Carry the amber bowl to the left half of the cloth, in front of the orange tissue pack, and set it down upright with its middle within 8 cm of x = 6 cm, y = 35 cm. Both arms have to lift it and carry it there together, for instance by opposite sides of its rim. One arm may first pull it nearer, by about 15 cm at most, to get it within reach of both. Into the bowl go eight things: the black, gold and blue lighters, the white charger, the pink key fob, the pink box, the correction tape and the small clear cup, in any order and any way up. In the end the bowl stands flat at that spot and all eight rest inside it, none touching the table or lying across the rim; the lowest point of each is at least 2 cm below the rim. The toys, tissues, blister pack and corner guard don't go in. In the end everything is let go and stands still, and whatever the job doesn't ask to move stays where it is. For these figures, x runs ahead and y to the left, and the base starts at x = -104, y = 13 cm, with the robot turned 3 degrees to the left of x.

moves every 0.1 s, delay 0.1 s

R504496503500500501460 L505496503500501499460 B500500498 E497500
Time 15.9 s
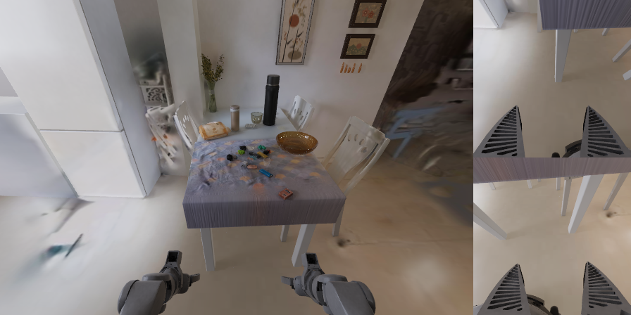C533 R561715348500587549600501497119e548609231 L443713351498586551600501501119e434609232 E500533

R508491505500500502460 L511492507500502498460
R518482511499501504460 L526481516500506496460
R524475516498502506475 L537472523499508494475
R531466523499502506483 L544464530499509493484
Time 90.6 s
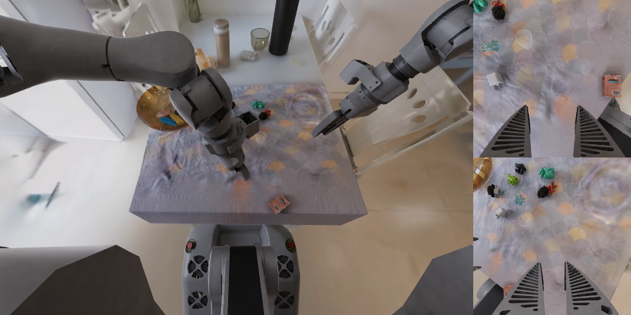C560 R569621347466594503586531541043e628535281 L505635319517598512561499421088e416519312 E500560

L560496461501501502500
L554500459e588468513
L550501463501501501500
L536501472
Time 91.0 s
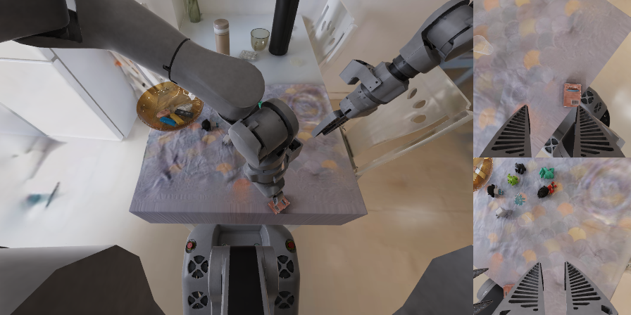C560 R569621347466594503586531541043e628535281 L527636302515598511562500421088e446507321 E500560

L523502480499500501500e541487495
L511500491e524487495
L505498500
hold
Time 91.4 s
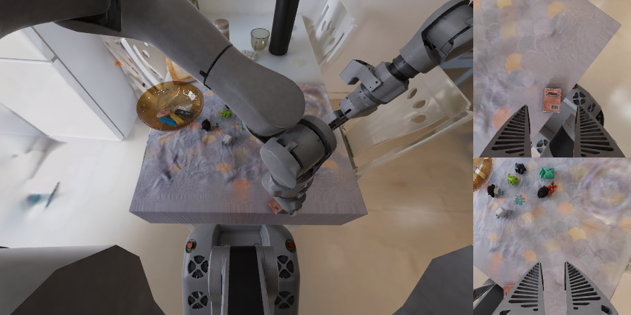C560 R569621347466594503586531541043e628535281 L535636296514598511562500421088e461504320 E500560

hold
hold
hold
hold
hold
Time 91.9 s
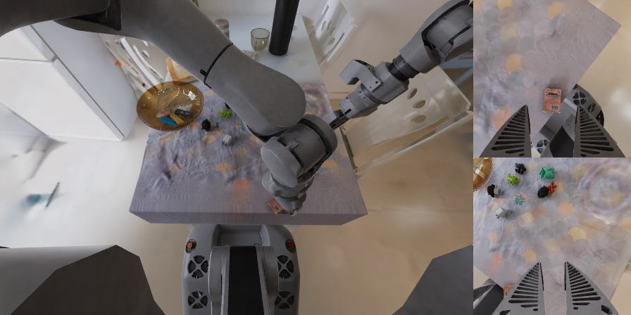C560 R569621347466594503586531541043e628535281 L535636296514598510562500421088e461503320 E500560

L501506500500502500495
L501511500500503500495
L503522502501505500490e519498496
L505532502501505500490e526501494
L508527506501504499490
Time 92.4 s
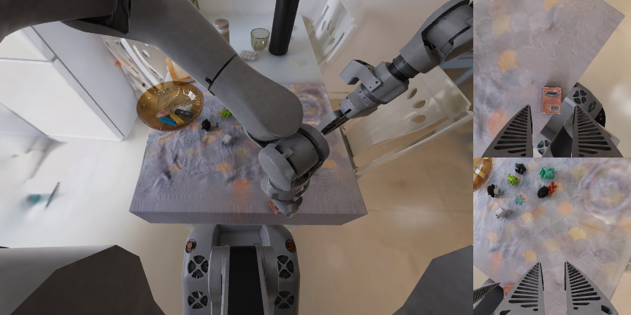C560 R569621347466594503586531541043e628535281 L535643296514599509559499419076e465504320 E500560

L507521503501502499490
L503515501500501500493e517499495
L503510499e518492493
L503502503
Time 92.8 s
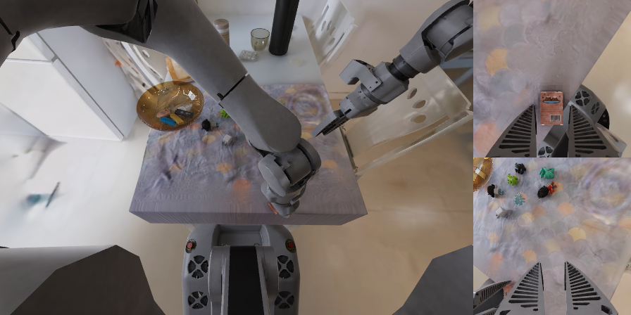C560 R569621347466594503586531541043e628535281 L536651297514599509557499418063e471506318 E500560

L501500501
hold
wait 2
L500500500500500500495
L500500500500500500495
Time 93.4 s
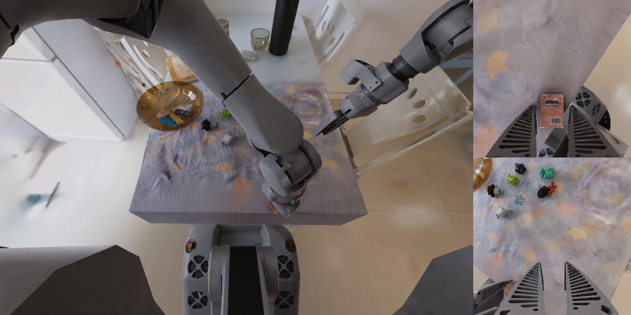C560 R569621347466594503586531541043e628535281 L537651297515598510556500417062e473504317 E500560

L500500500500500500490
L500500500500500500490
L500500500500500500490
L500500500500500500490
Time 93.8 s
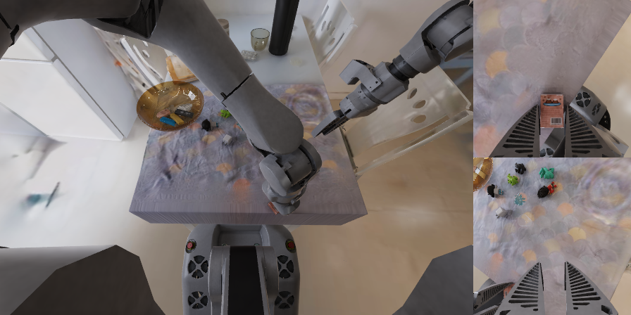C560 R569621347466594503586531541043e628535281 L537651297515598510556500417046e473504317 E500560

L500500500500500500490
L500500500500500500490
L500500500500500500495
L500500500500500500495
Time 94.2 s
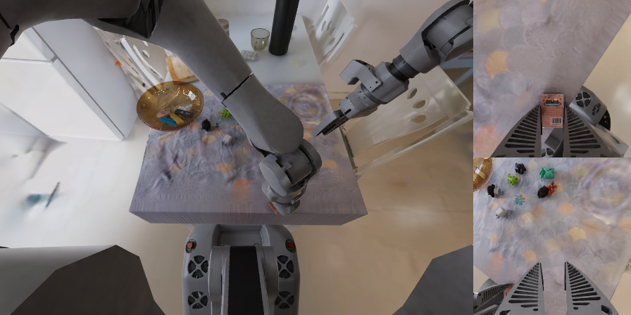C560 R569621347466594503586531541043e628535281 L537651297515598510556500417041e473504317 E500560

L500494500500500500495
L500488500500500500505
L495472507501498500500
L487461514501497500500e483459495
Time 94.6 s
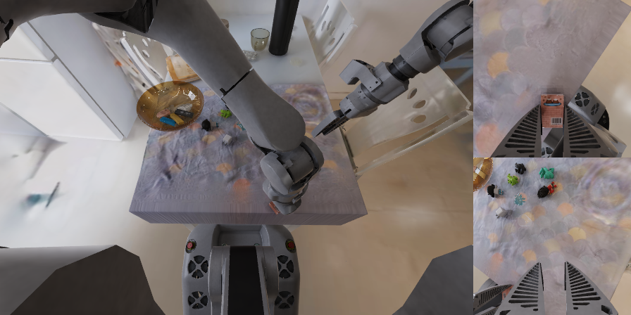C560 R569621347466594503586531541043e628535281 L537648297515598509557499418041e472501317 E500560

L471466533501493499500e468457497
L460474549502490498500
L453481555503488498500
L453485555503488498500
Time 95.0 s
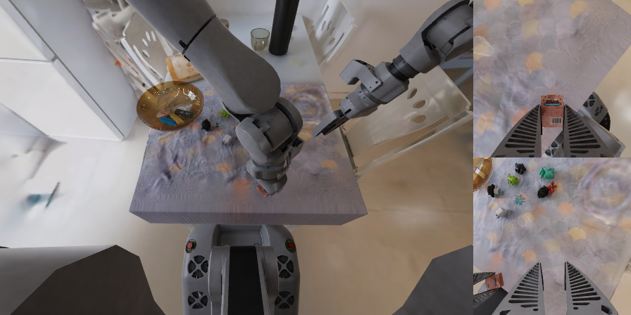C560 R569621347466594503586531541043e628535281 L526638307514598511564499423041e462489316 E500560

L453487554502488498500
L453487554502488497500
L453486555503488498500e448494489
L452486556503488498500e451497488
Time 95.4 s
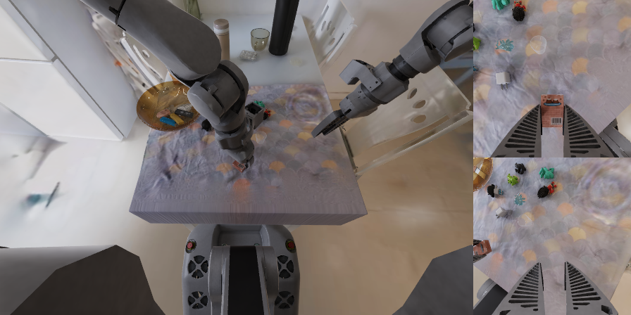C560 R569621347466594503586531541043e628535281 L505633330514598516577500436041e440482314 E500560

L450488555503487498500
L451488555503487498500
L451487555503488499500
L450488555503488499500
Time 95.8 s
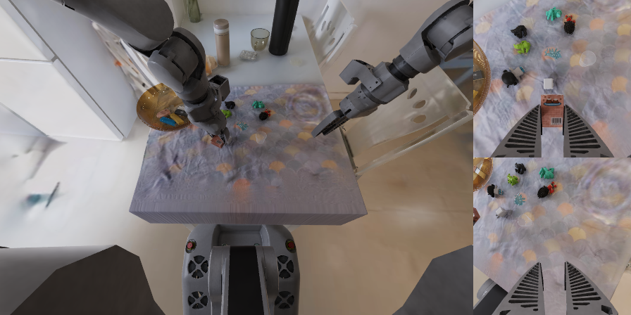C560 R569621347466594503586531541043e628535281 L485629351513597522587499451041e424481309 E500560

L450488555503488499500e475506490
L449488554503488499500e478509493
L449490551502488499500
L449491551502488500500
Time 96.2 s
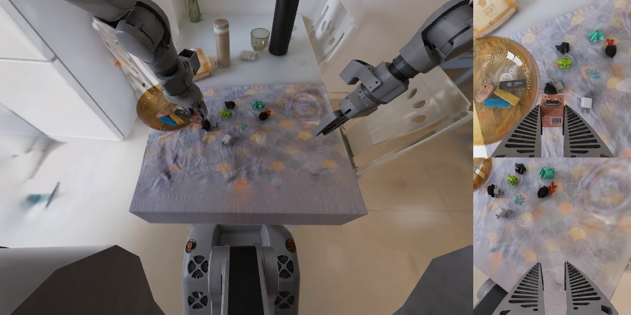C560 R569621347466594503586531541043e628535281 L465624372511596527594499466041e417482306 E500560

L448495551502488500500
L448498550502488500500e498517507
L450516547502489501500e503528514
L453534542501489500500
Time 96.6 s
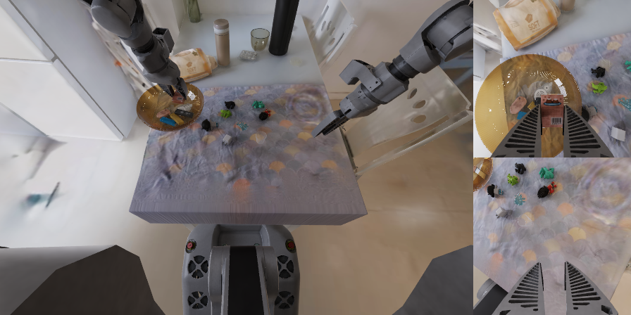C560 R569621347466594503586531541043e628535281 L446622393506594532598499482041e417487307 E500560

L463546531500491501500
L471549526500494501500
L481541518500496501500
L486531511500497501500e509530509
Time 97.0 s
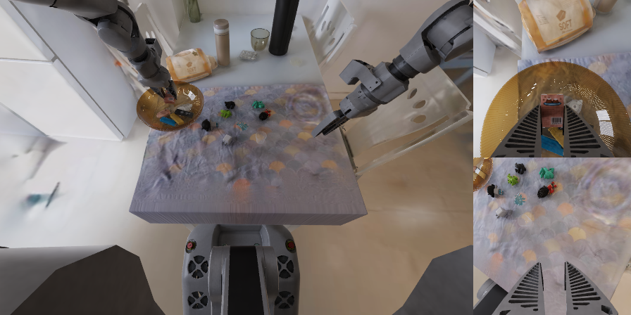C560 R569621347466594503586531541043e628535281 L431637407502594534600500494041e422501315 E500560

L493518507e503520504
L492515500
L496508499
L499503499
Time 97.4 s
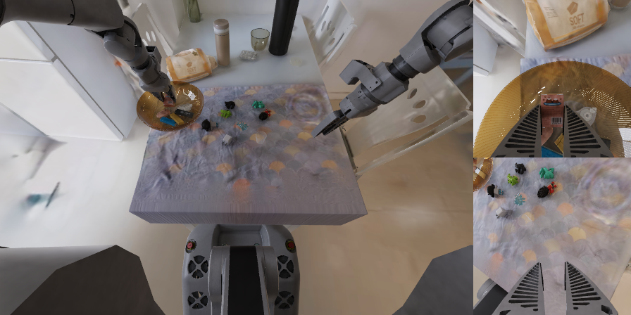C560 R569621347466594503586531541043e628535281 L428644410501594534600500496041e425509317 E500560

hold
hold
L499500500500500500514
L499500500500500500513
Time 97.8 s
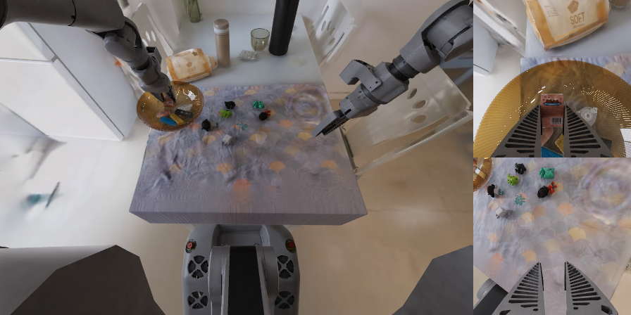C560 R569621347466594503586531541043e628535281 L428644410501594534600500496043e425509317 E500560

L499501499500500500509
hold
hold
hold
